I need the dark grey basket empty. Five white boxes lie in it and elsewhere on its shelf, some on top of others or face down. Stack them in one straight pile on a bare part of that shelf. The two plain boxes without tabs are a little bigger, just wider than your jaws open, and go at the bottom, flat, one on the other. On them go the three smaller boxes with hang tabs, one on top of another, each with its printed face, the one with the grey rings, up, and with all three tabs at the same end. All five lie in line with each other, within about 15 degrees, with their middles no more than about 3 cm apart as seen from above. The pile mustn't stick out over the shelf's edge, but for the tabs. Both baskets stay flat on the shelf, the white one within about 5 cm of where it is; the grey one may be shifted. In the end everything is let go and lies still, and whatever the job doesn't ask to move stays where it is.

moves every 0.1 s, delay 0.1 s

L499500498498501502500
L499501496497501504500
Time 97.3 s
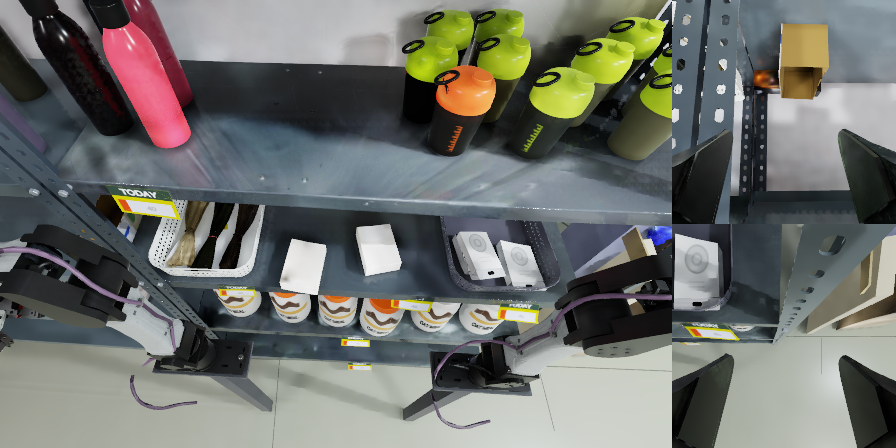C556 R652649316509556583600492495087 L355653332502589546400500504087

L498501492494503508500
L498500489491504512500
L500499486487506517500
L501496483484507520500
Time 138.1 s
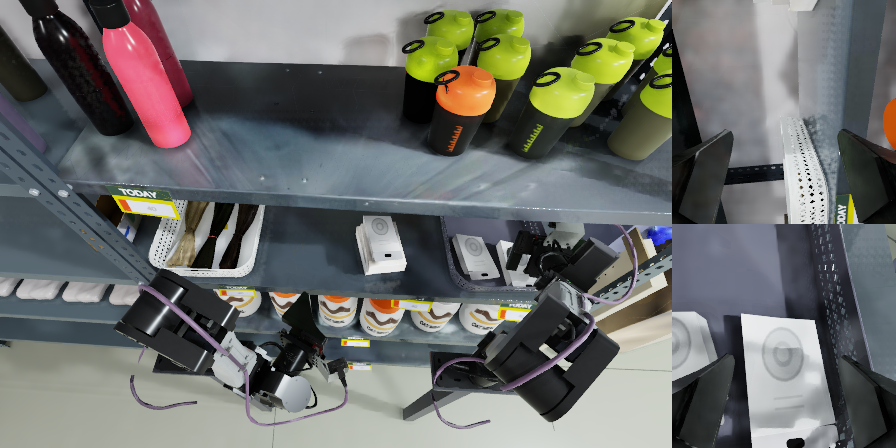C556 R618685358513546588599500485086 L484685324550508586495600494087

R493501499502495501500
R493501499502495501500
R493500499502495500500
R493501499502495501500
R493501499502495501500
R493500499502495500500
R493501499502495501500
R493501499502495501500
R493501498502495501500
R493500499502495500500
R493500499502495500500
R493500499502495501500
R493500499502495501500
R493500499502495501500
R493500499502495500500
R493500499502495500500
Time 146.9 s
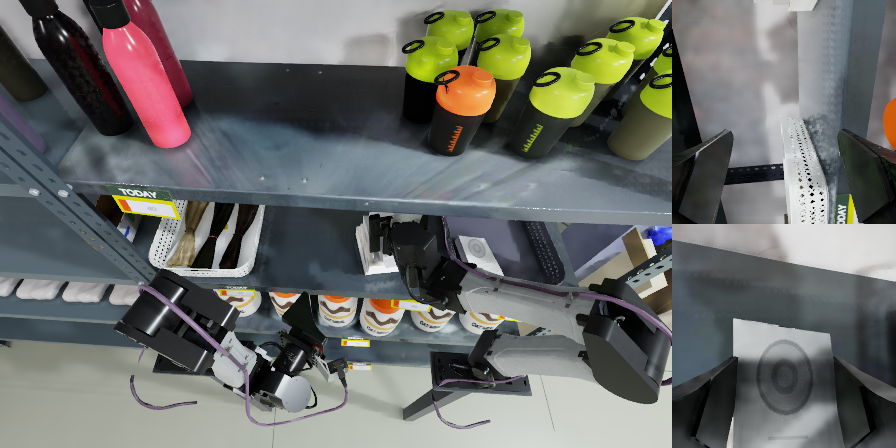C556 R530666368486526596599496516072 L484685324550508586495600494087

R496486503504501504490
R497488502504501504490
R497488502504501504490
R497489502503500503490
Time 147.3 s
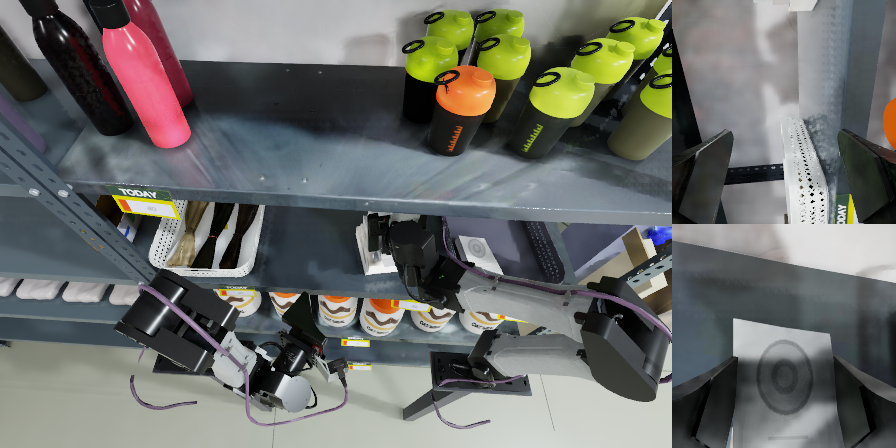C556 R530665368486525596599496515072 L484685324550508586495600494087

R497489502503500503490
R497489502503500504490
R497490502503500503490
R498490502503500503490
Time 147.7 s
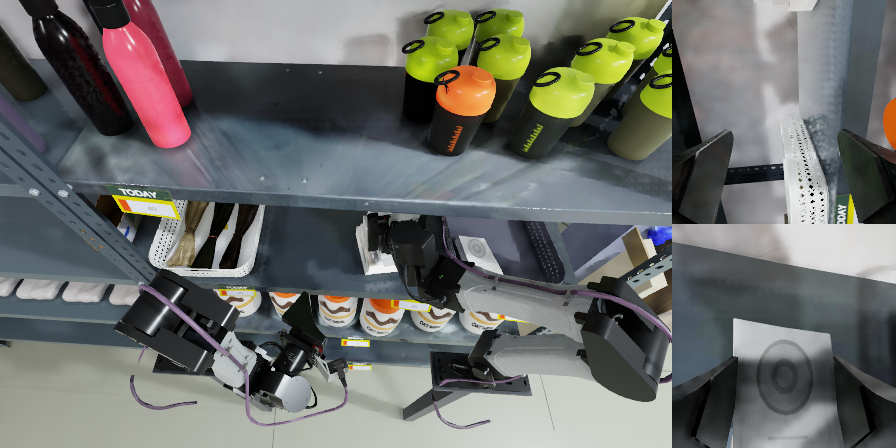C556 R530665368486525596599497515072 L484685324550508586495600494087

R498490502503500503490
R498490502503500503490
R497490502503500503490
R497490502503500503490
R498491502503500503490
R498491502503500503490
R498491502503500503490
R498491502503500503490
R498491502503500503490
R498491501503500503490
R498493501503500503490
R499494501
R500496500
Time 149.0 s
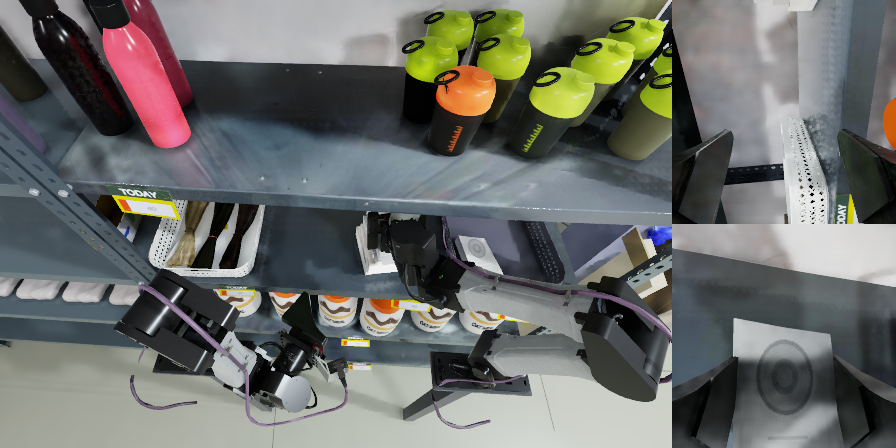C556 R529663368485522596599499515072 L484685324550508586495600494087

R500498500
hold
hold
hold
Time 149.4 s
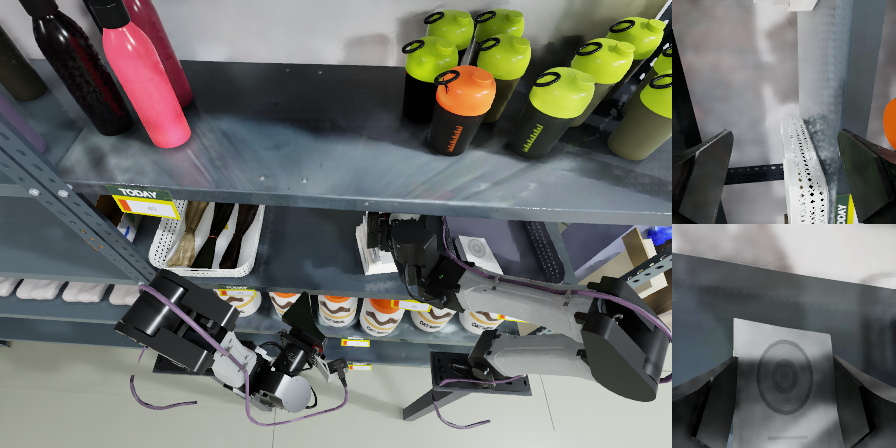C556 R529663369485522596599499515071 L484685324550508586495600494087

hold
hold
hold
hold
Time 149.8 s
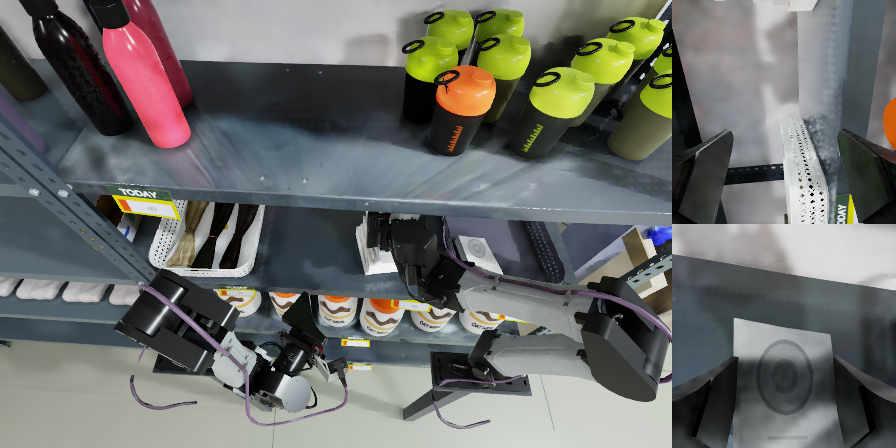C556 R529662369485521597599499515071 L484685324550508586495600494087

R501501499
R502501499
R500507504497502499490
R498512509494504499490
R497517515491505499490
R497519518489506499490
R500519515489505498490
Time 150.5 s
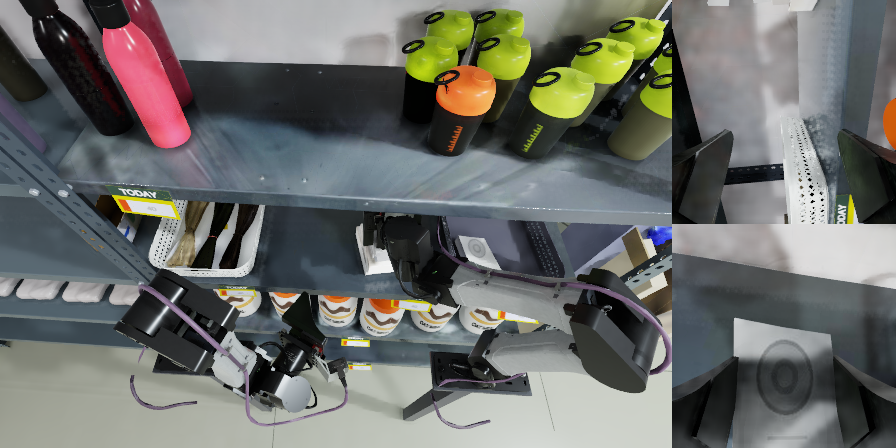C556 R527664372488524596599499513071 L484685324550508586495600494087

R502519512489503498490
R502517506491501498490
R502515503492500499490
R500513500493499499490
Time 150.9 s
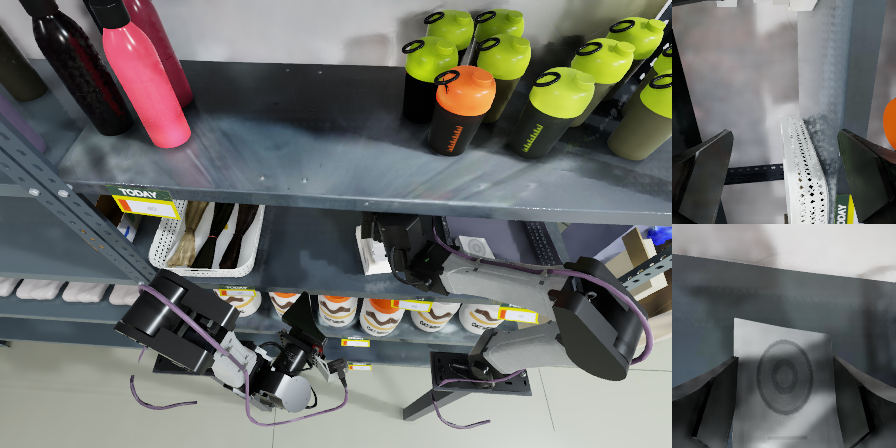C556 R527666375491529595600499510071 L484685324550508586495600494087

R500512500494499499490
R500511501494500499516
R501510501495500499516
R501510501495500499514
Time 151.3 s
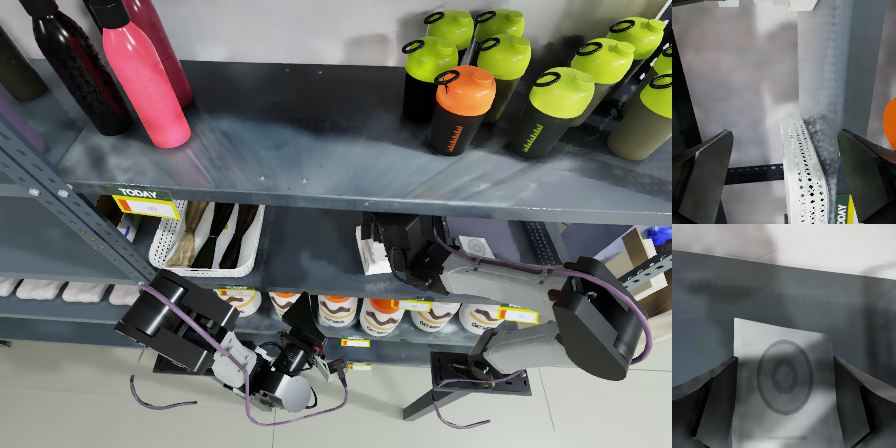C556 R527666375490529595599499510085 L484685324550508586495600494087

R501512501494500499500
R501512500494500499500
R501512500494500499500
R502513500494500499500
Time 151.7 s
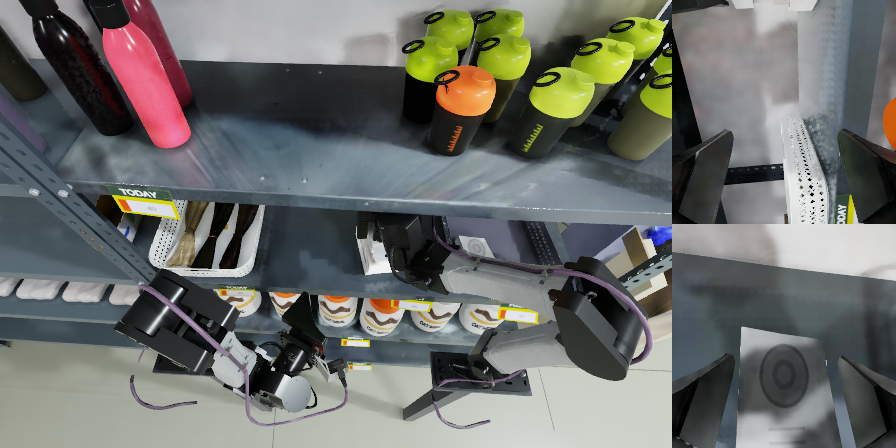C556 R527666375490529595599500510086 L484685324550508586495600494087

R503509493496500499500
R504505486498500499500
R506501479501500499500
R509498472503500499500
R512500471503501498500
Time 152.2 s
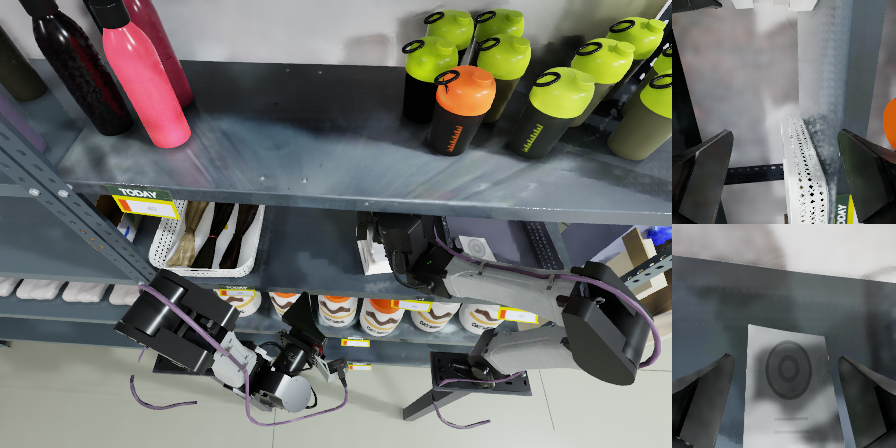C556 R526663370488525596599501512086 L484685324550508586495600494087

R512498473504503498500
R512498474505503498500
R513498474505503498500
R523503486503505499500
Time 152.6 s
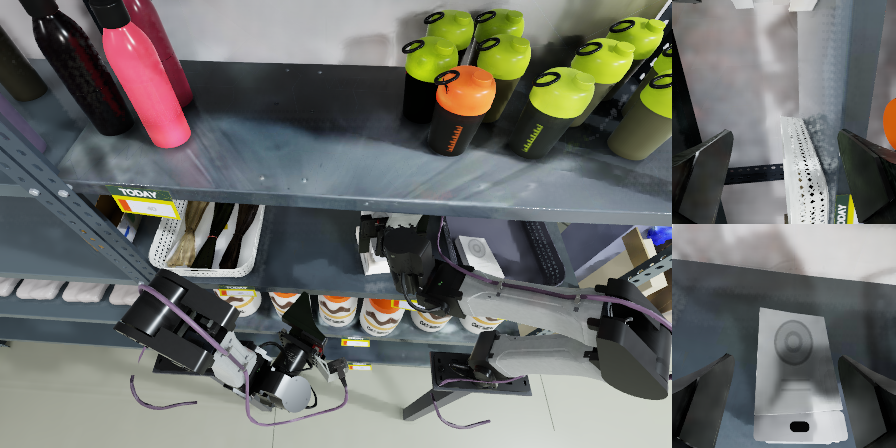C556 R526659361487518597599502513086 L484685324550508586495600494087

R532506499502507500500
R541512511500508500500
R545516517499508500500
R531514513498504499500
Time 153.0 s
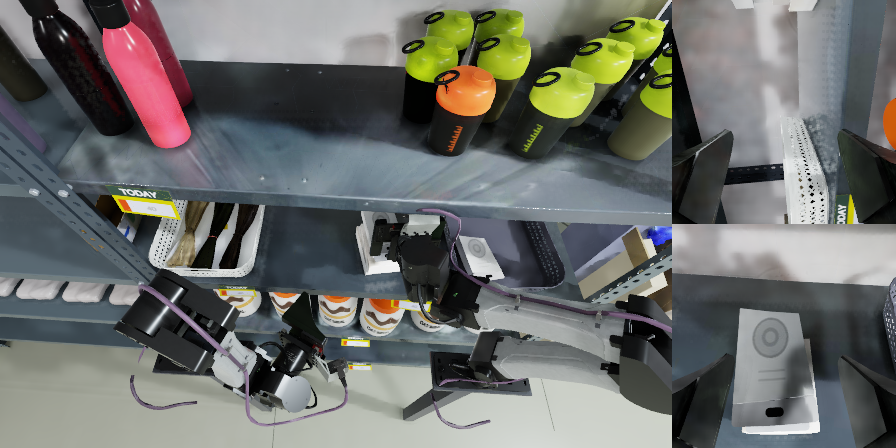C556 R538658362496514599600506503086 L484685324550508586495600494087

R526514511498500499500
R527514512497499499500
R526515511497499499500
R527514510497498498500
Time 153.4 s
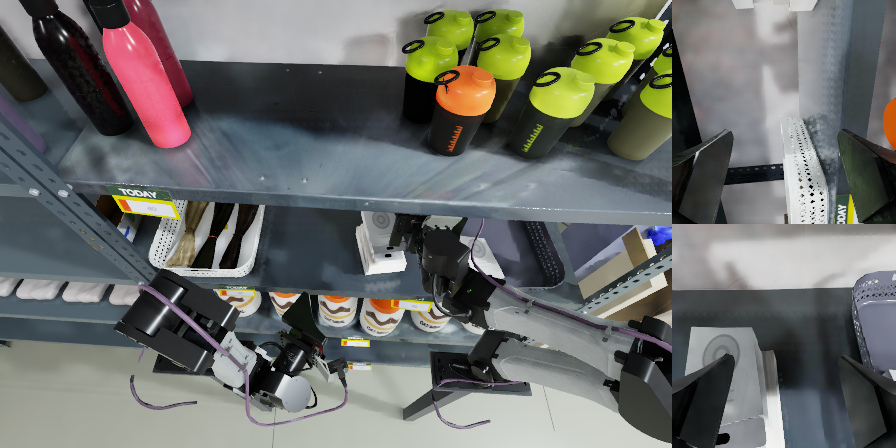C556 R550658367504513599600507495086 L484685324550508586495600494087

R527515510497496497500
R526515509497496497500
R527514508497495496500
R527514507496493495500
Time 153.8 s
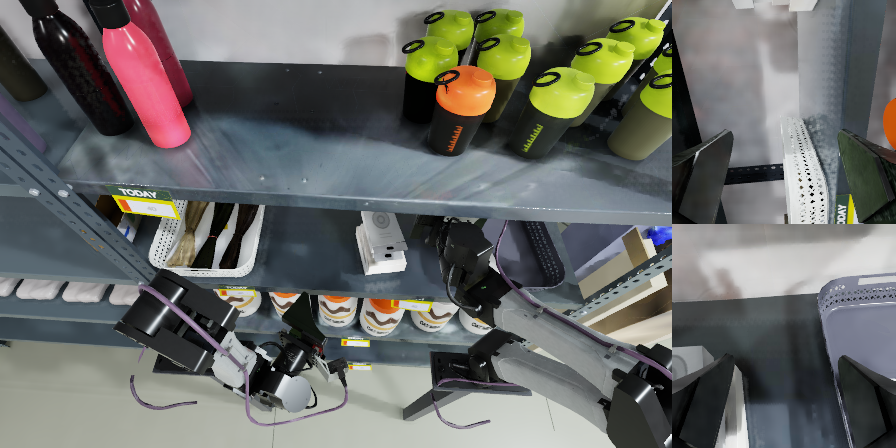C556 R560659370507513599600506493086 L484685324550508586495600494087

R523514505496493495500
R523516502494492493500
R523521500492490492500
R520523499492491492500
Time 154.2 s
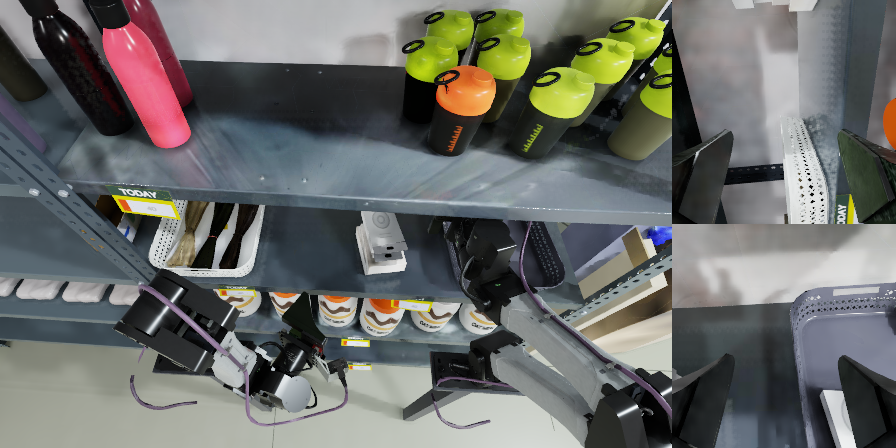C556 R572657373508511599600503491086 L484685324550508586495600494087

R522532494489490492500
R520538490486488492500
R522538488486489493500
R517543483485487496500
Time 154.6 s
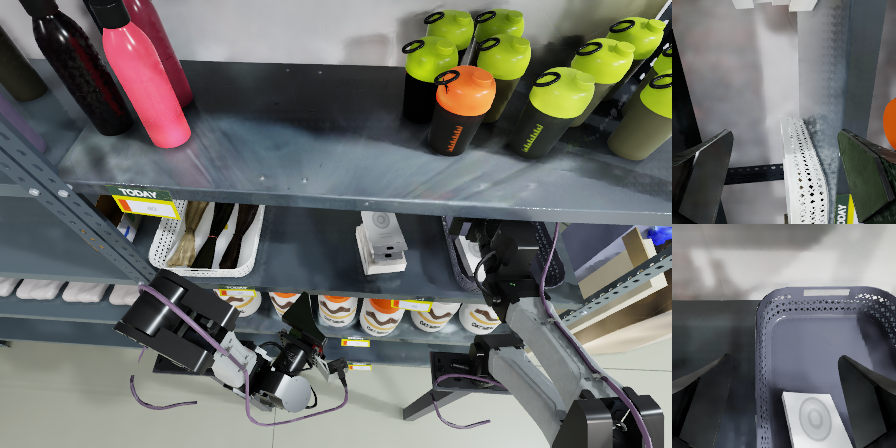C556 R585660372510514598599494491086 L484685324550508586495600494087

R510550478483484498500
R508553475483484500500
R500545479485485501500
R491541479487485503500
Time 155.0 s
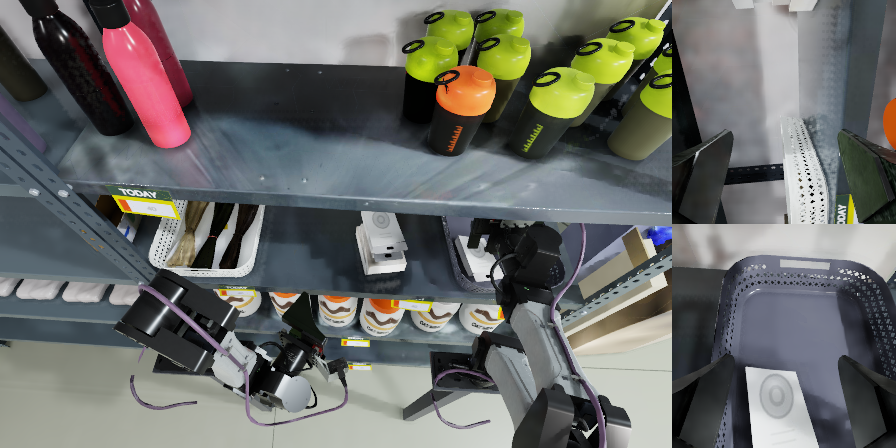C556 R594669367506524597599490497086 L484685324550508586495600494087

R488538479488486505500
R488539478488488506500
R490536479489490507500
R489532481490491507500
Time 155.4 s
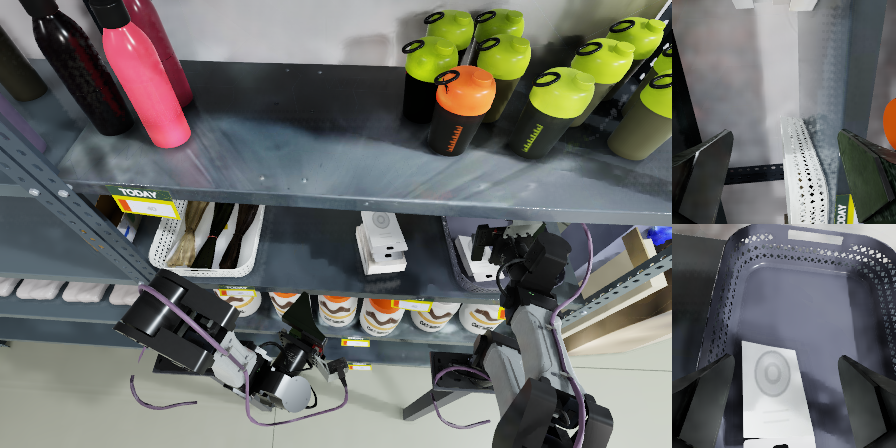C556 R594675364498529596599491505086 L484685324550508586495600494087

R489528484491492507500
R488527485491493507500
R488526484492493507500
R489528483491494507500
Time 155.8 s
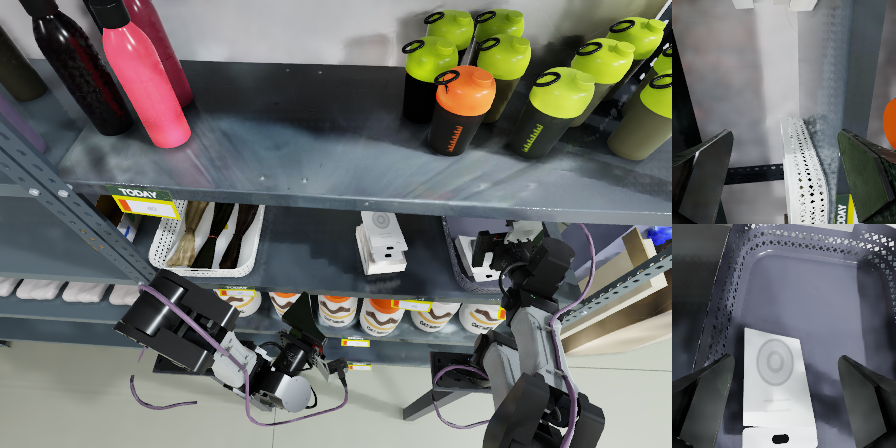C556 R593677362494530595599492508086 L484685324550508586495600494087

R489528483491494508500
R488525485492494508500
R488523486492495507500
R488521488492495507500
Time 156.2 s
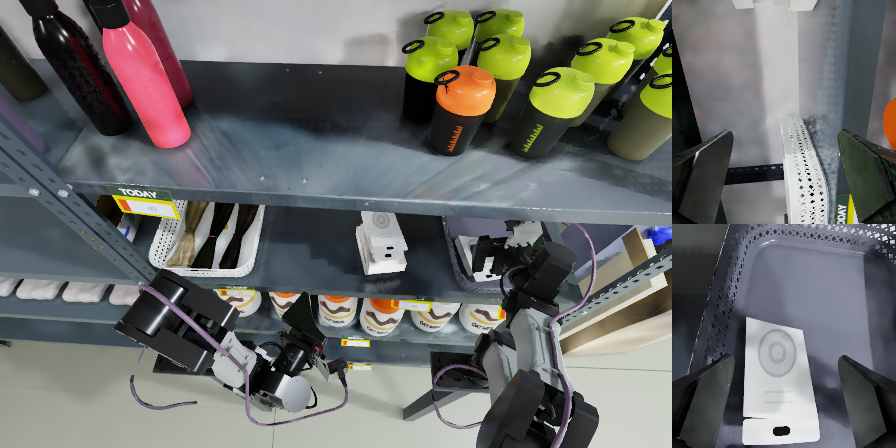C556 R593680361493532595599494510086 L484685324550508586495600494087

R489520489493496506500
R489519489493496506500
R490519489493496507500
R490519489493497507500
R490519489493497507500
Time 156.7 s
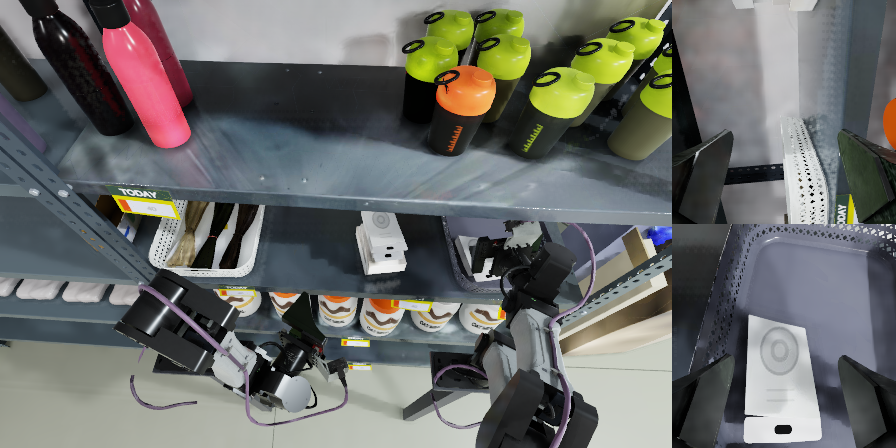C556 R593680360492532594599494511086 L484685324550508586495600494087

R490519489493497506500
R490519489493497506500
R490519489493497506500
R490519489493497507500
R490520489493497507500
R491517491494497506500
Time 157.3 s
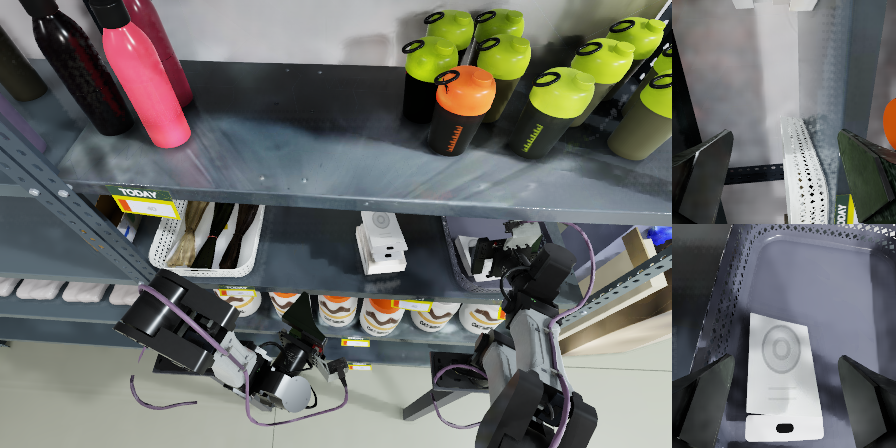C556 R592682360491533594599495512086 L484685324550508586495600494087

R493513492495498505500
R494512493495498505500
R494512493495498505500
R494512493495498505500
R494512493495498505500
R494512493495498505500
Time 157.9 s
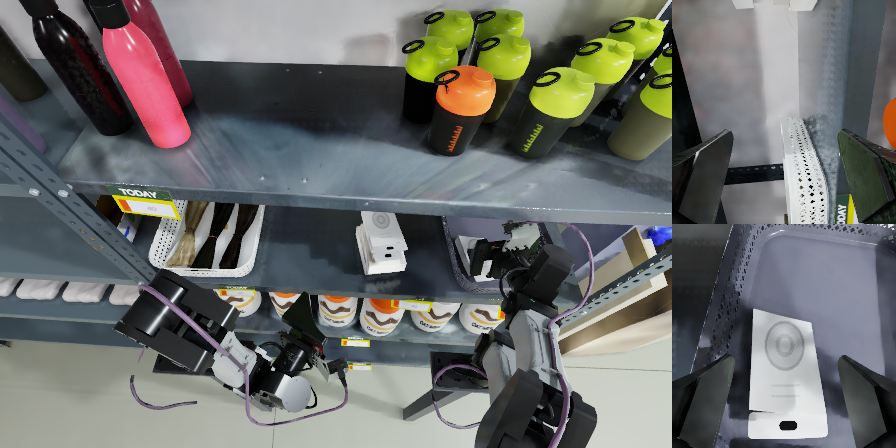C556 R592682359490534594599496512086 L484685324550508586495600494087

R494511494495498504500
R495509495496499503500
R497505497
R498504498
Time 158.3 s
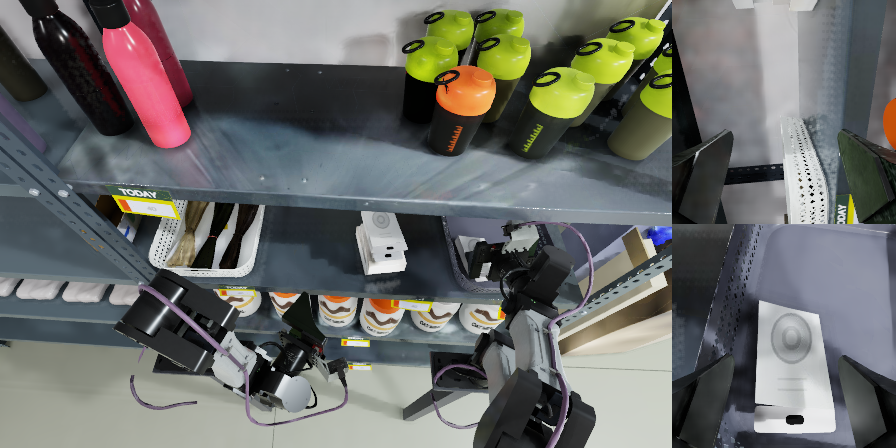C556 R591684358488536592599499513086 L484685324550508586495600494087

R498503499
R499503499
R499503499
R502508504500498501500
R505513509500496501500
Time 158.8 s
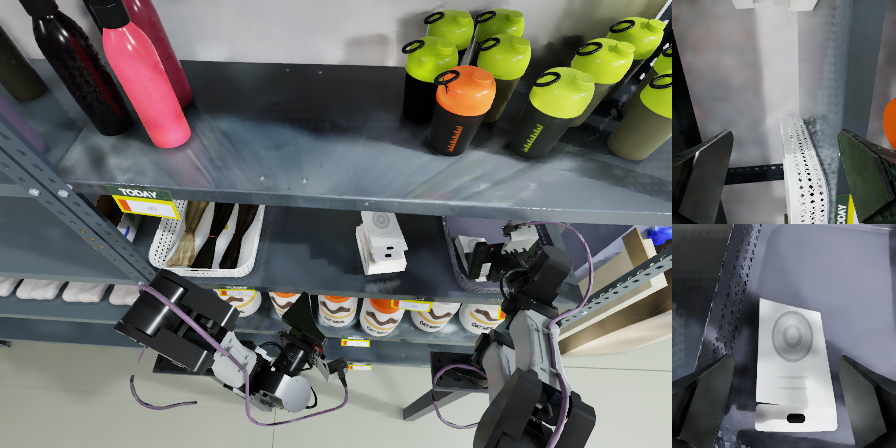C556 R591684358487537592599500514086 L484685324550508586495600494087

R506515511501496500500
R506508513504497497500
R504502512507497495500
R502506508505498496500
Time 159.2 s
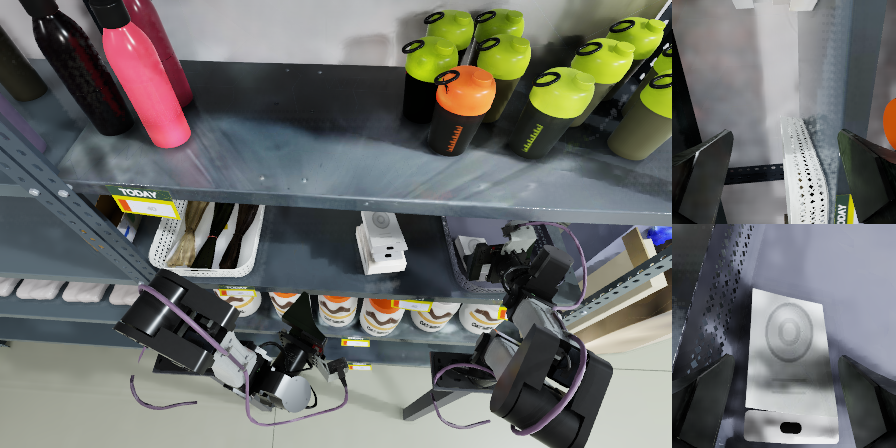C556 R592691360484540590599504516086 L484685324550508586495600494087

R501508507504499496500
R500506507505499497500
R502504508505499496500
R501504509505499496500
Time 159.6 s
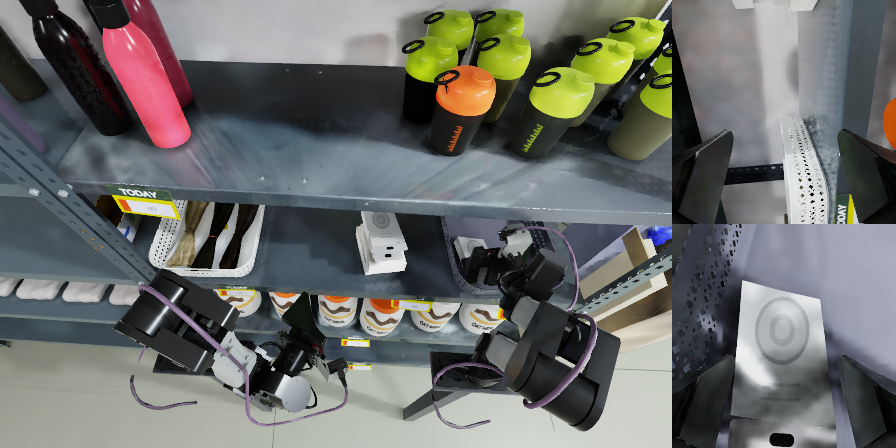C556 R592696360484541590599505516086 L484685324550508586495600494087

R501499508506499496500
R501495508506499496500
R501492507506500496500
R501492507505500497500
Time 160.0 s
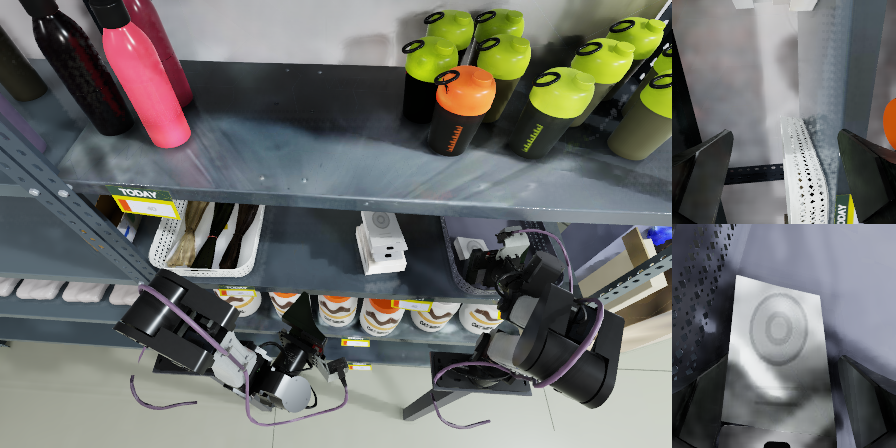C556 R592697361484539591599503516086 L484685324550508586495600494087

R500494506504500497460
R501495505503500498460
R501495505503500498460
R501495505503500498460
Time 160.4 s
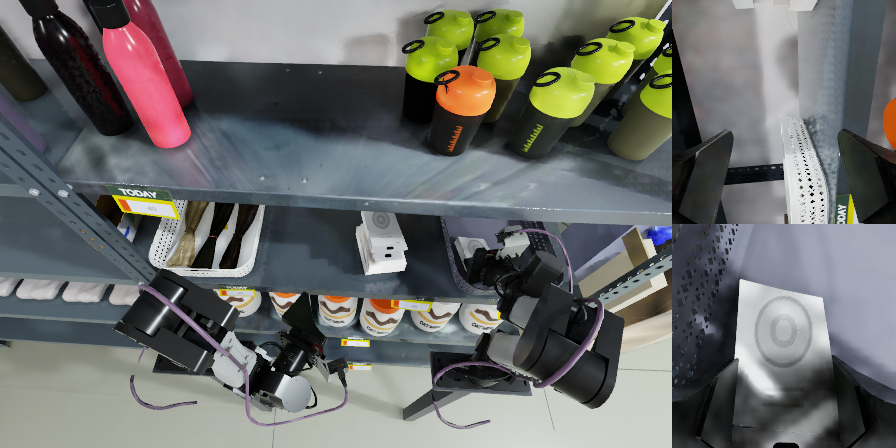C556 R592697361484539591599503516068 L484685324550508586495600494087

R501495505503500498460
R501495505503500498460
R501486506503500498490
R501477506503500498490
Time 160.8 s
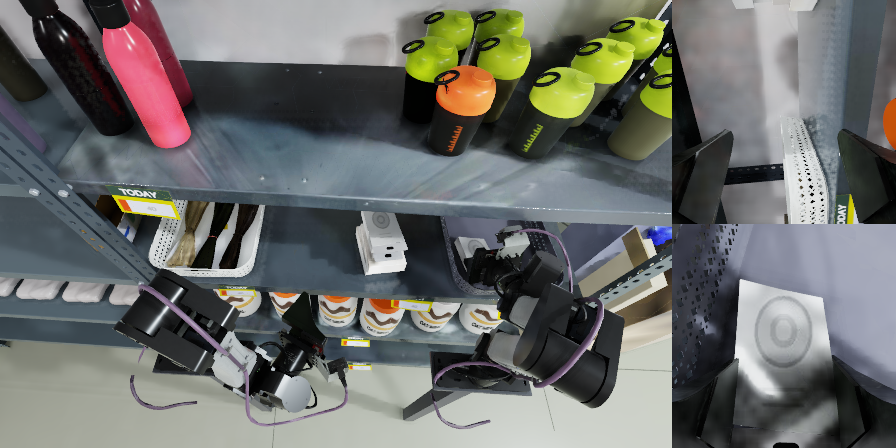C556 R592697361484538591599503517068 L484685324550508586495600494087

R501459507
R502446509
R497442517501502499490
R492449520499504501490
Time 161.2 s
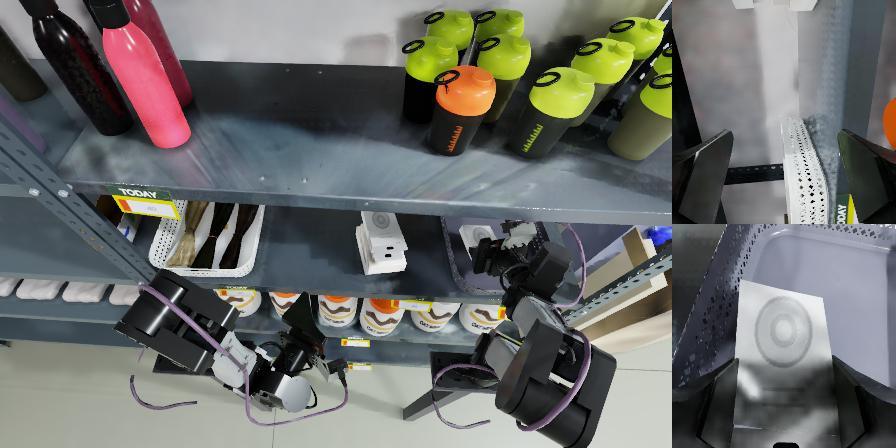C556 R593680365484530594598494518067 L484685324550508586495600494087

R485462523501510500490
R486465525507517498490
R487465517514522495490
R493458511521526494490
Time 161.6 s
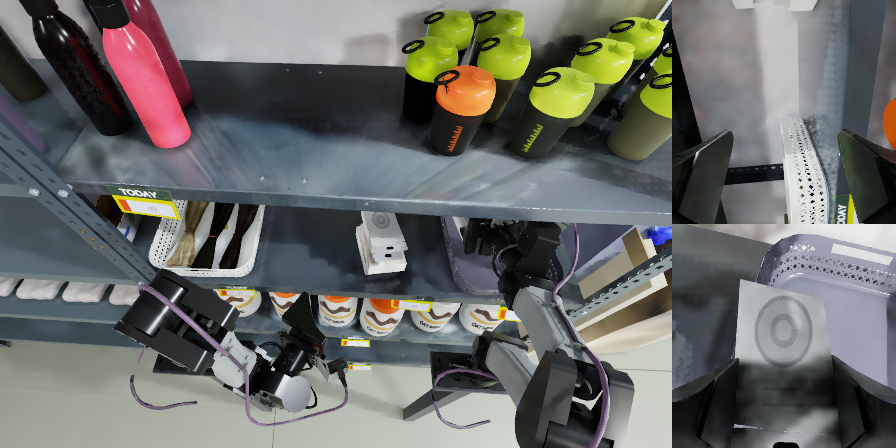C556 R581673372485531594598492518067 L484685324550508586495600494087

R496456497525526495490
R496461485525525498490
R500465483523523500490
R500468479520520504490
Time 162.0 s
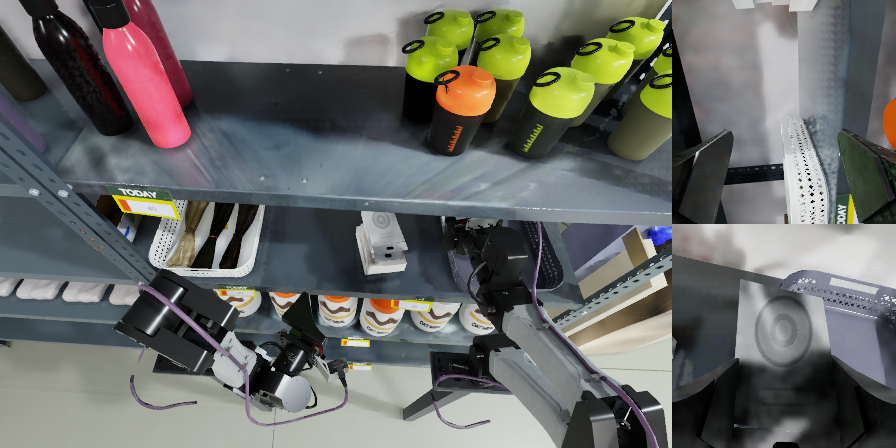C556 R571665368498511599598481504067 L484685324550508586495600494087

R499471475518518506490
R496474471516515508490
R493478470513511510490
R493482470508509511490
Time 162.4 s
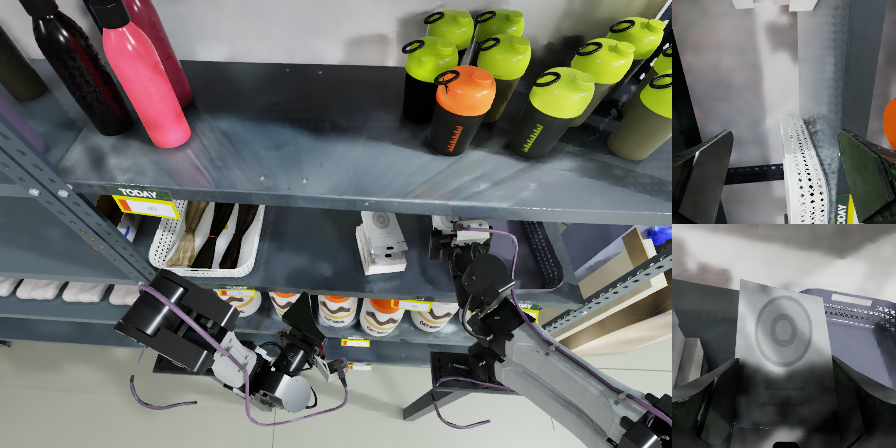C556 R562661359499498600599485500067 L484685324550508586495600494087

R491485470506506511490
R499489479503507509490
R495492484500505507490
R488491487498502506490
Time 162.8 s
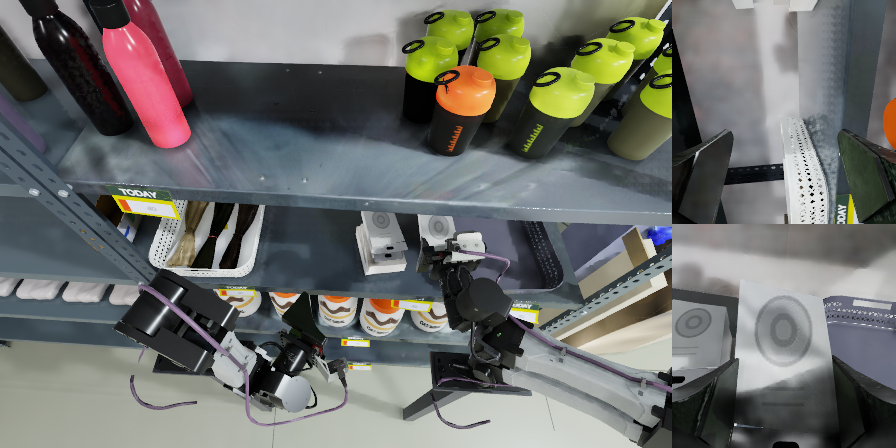C556 R556658352497494600600491502067 L484685324550508586495600494087

R474488484497497507490
R479484489498498508490
R478481498497500509490
R476484504496501508490
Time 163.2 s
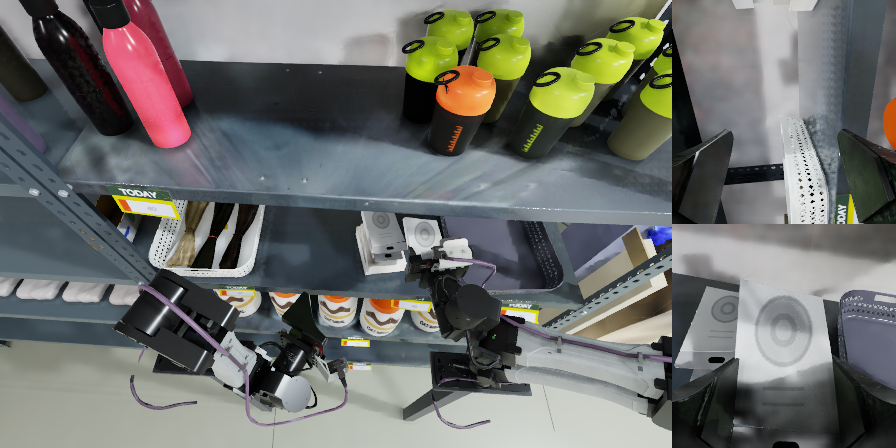C556 R547657348490498599599493510067 L484685324550508586495600494087

R470486505496499506490
R474487504497498506490
R479488505497498508490
R481488506498499508490
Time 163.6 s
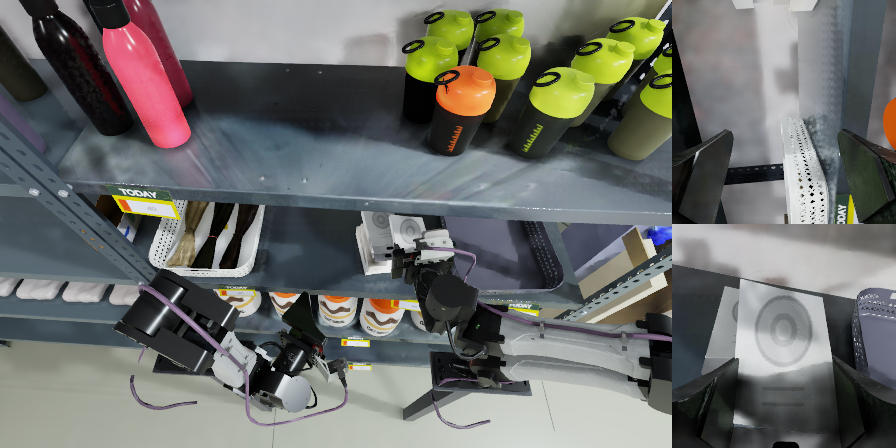C556 R539658350488504599599492512067 L484685324550508586495600494087

R482489507498499507490
R484491507498499506490
R487490507498499506490
R489487507499500507490
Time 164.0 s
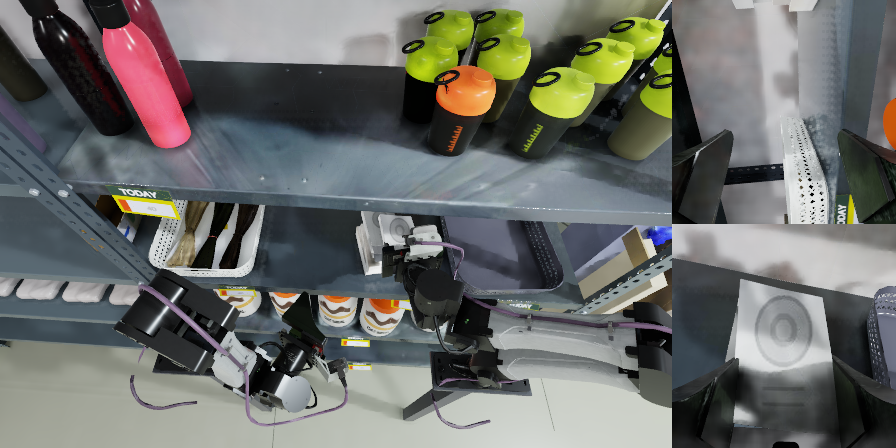C556 R534659352485507599599493515067 L484685324550508586495600494087

R490487507499501506490
R491491507499501505490
R491491508499501505490
R494490507499501505490
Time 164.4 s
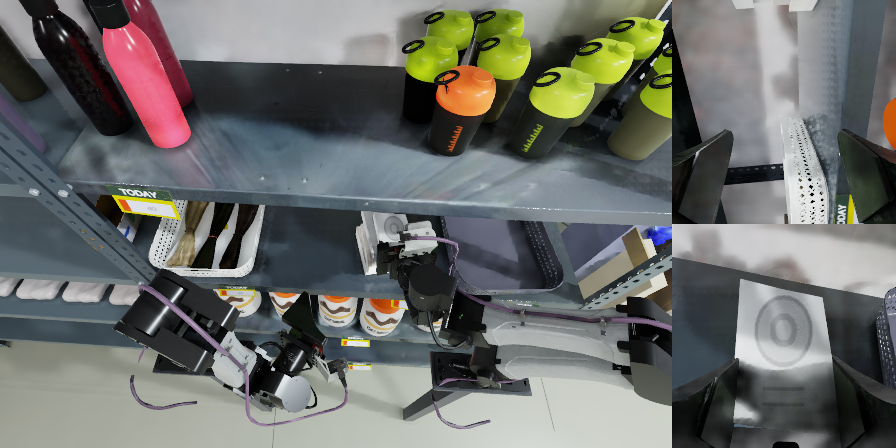C556 R532660353484508598598493516067 L484685324550508586495600494087

R495487505500501506490
R497486504501501506490
R498487503501502505490
R499488503501502505490
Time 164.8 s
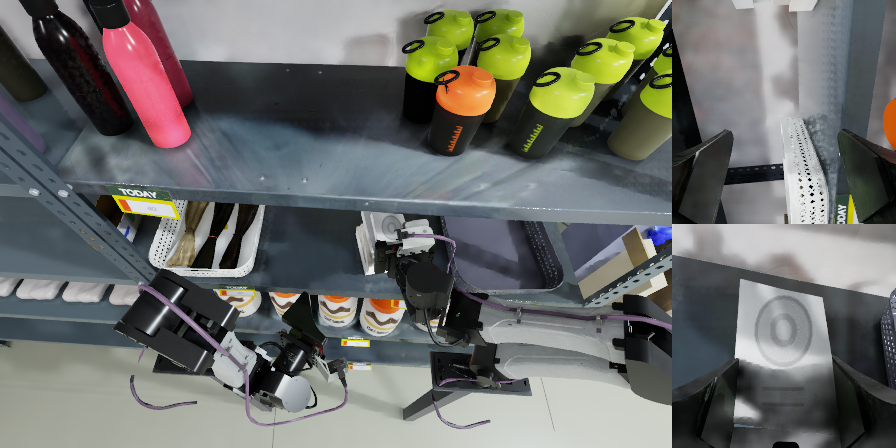C556 R531660353484509598598494517067 L484685324550508586495600494087

R499488504501502505490
R499487504501502505490
R499487503501502505490
R499487503501502505490
R499487504501502505490
R499488504501502505490
R499487504501502505490
R499487504501502505490
R499487504501502505490
R499487504501502505490
R499487504501502505490
R499489503500502504490
R500493501500502503490
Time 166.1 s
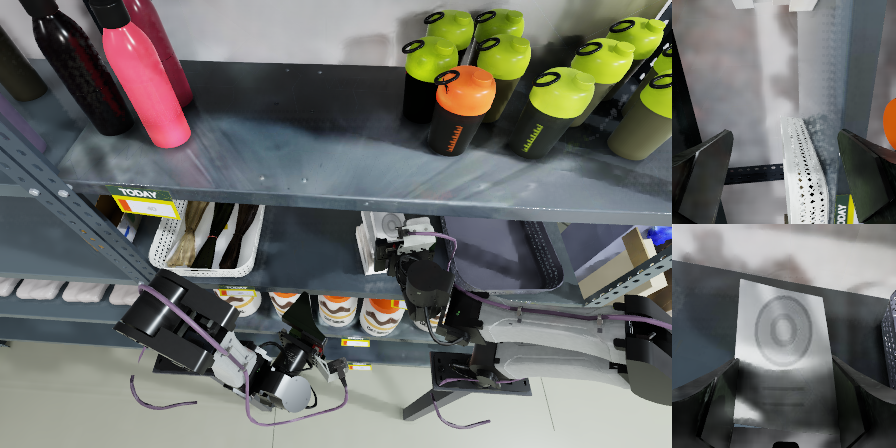C556 R530657354484507598599498516067 L484685324550508586495600494087

R501498500
R502502500
R502502500
R502502500
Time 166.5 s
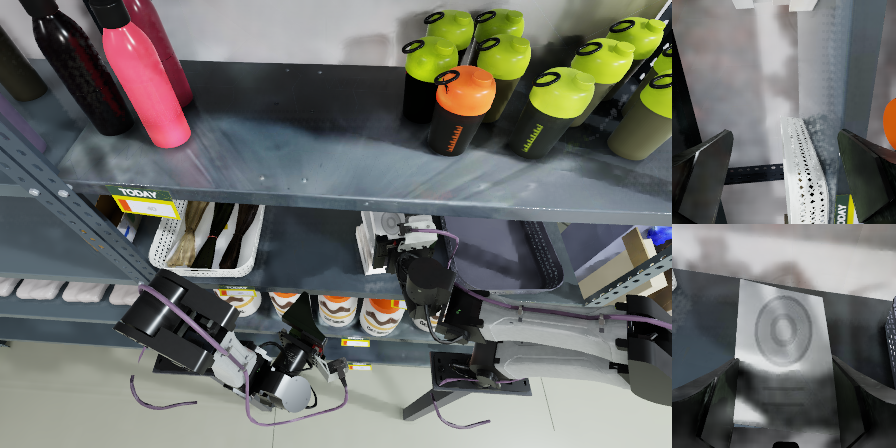C556 R530656354484507598599500516067 L484685324550508586495600494087

R502502500
R502502500
R502502500
R501505502497501498490
R500509504495502498490
R498512508492503498490
R496516510491503498490
R496514513490501498490
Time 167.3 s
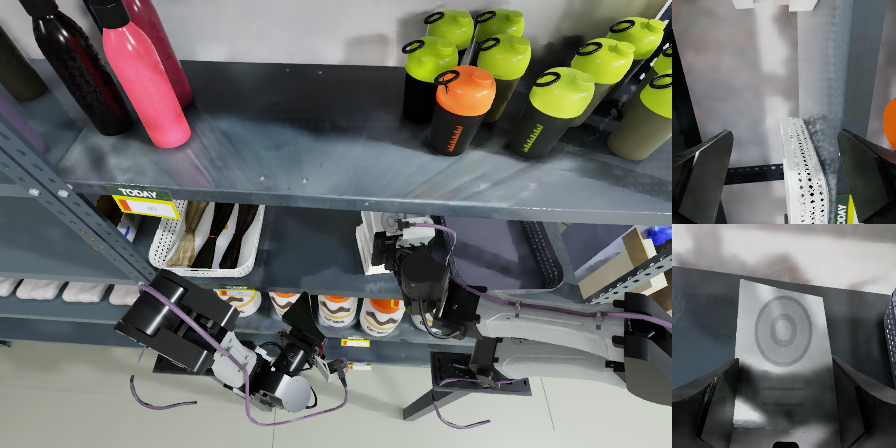C556 R530658357489512599599500512067 L484685324550508586495600494087

R497512513491500498490
R497509508493499498490
R496508506494498498490
R496508506494497498490
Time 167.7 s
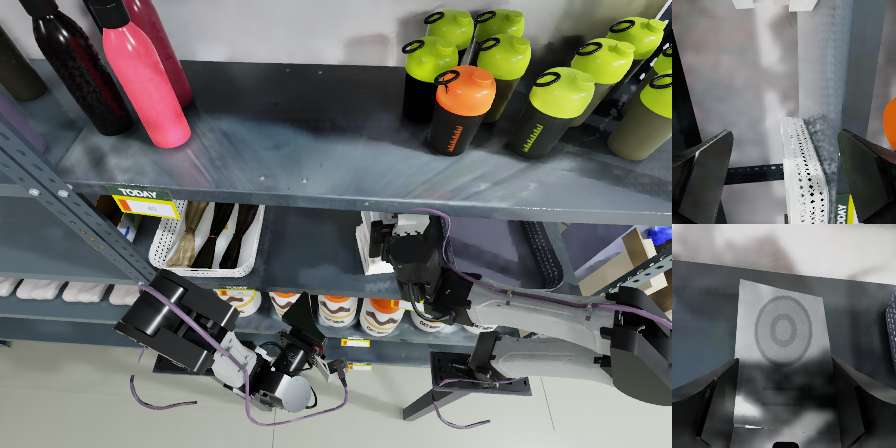C556 R529660361490519598599500511067 L484685324550508586495600494087

R497506508495498498490
R497504507495498499490
R496505506496498499490
R496506506497498499490
